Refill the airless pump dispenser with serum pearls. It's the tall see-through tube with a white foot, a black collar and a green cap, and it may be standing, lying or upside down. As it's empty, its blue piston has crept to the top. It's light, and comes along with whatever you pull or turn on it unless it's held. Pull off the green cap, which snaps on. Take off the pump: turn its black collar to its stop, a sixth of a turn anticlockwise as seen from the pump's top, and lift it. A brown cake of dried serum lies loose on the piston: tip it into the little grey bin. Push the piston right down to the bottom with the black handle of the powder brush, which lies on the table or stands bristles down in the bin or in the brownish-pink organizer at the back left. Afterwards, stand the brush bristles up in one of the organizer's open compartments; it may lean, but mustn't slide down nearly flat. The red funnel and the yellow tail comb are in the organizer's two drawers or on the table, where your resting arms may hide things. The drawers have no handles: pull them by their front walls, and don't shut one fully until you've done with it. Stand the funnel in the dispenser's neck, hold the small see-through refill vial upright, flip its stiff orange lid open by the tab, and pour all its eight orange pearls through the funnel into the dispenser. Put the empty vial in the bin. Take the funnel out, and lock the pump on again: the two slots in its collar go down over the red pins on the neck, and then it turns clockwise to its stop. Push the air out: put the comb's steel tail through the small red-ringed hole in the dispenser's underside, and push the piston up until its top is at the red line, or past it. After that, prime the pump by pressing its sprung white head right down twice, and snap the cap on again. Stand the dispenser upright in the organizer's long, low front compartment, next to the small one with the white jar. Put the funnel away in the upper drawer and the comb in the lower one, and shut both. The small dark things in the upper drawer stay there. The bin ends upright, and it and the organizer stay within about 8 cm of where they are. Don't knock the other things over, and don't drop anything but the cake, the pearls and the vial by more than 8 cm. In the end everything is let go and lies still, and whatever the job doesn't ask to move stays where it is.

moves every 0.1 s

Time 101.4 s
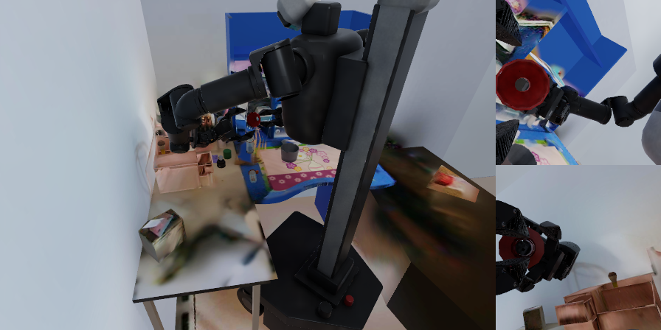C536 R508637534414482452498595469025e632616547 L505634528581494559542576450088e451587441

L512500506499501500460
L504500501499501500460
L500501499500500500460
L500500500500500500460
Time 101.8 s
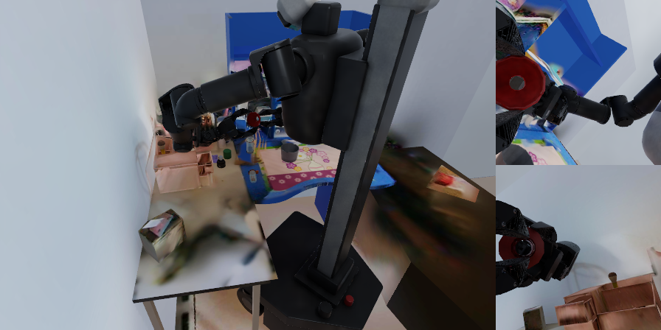C536 R508637534414482452497595469025e632616547 L507634529581494558542576450066e451586442

L500500500500500500460
L500500500500500500460
L499500500500500500460
hold
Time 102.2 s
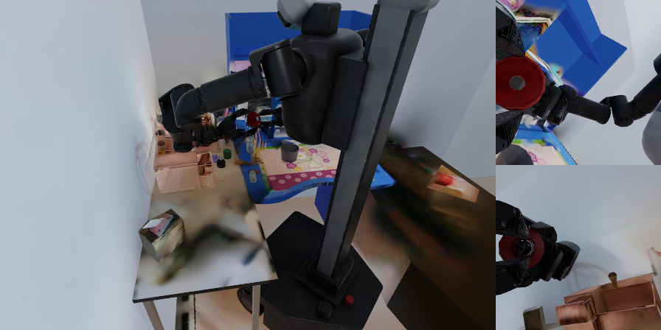C536 R508637534414482452497595469025e632616547 L507634529581494558542576450066e451586442

hold
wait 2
R500500500500500500518
R500500500500500500518
R500500500500500500516
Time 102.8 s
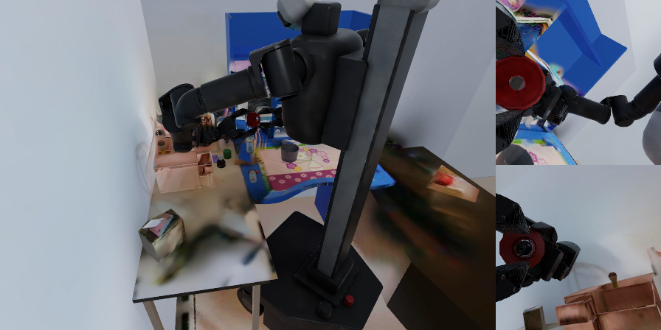C536 R508637534414482452497595469037e632616547 L507634529581494558542576450066e451586442

R500500500500500500507
hold
hold
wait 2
R518505511505502500500
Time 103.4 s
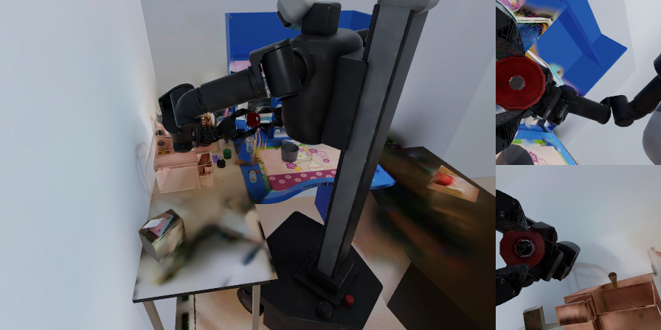C536 R509637534414482452497596471042e633615547 L507634529581494558542576450066e451586442

R536510521511504500500
R529512520522507500500 L500504510487496502490
R512505508516504500500 L499506511483495502490
R506499503518504501500 L499511509474494502490
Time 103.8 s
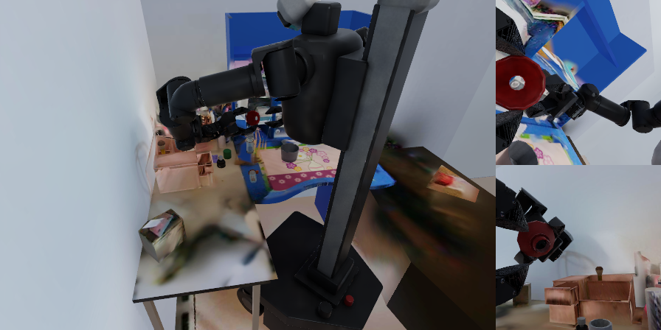C536 R517640541411494455495600495042e642609545 L506636534577506564545566440066e448578441

R506505506528506500500 L498517518465488502490
R508504506533505500500 L500514519462486502490
R508504505533503500500 L502513517464483501490
R508504506533502499500 L502511519466481502490e499457511
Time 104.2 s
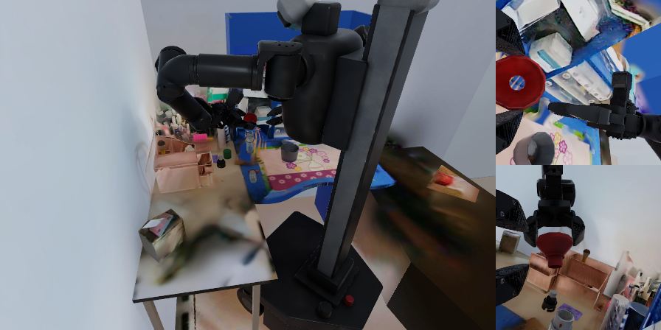C536 R519643544408514463496590543042e650603540 L502644544558544569563529428066e445558442

R508504506533500498500 L504511519468479502490e503464523
R508504505533499498500 L504507524471477502490
R508504505533497497500 L503508525474475503490
R508505504532496496500 L502508526476474504490
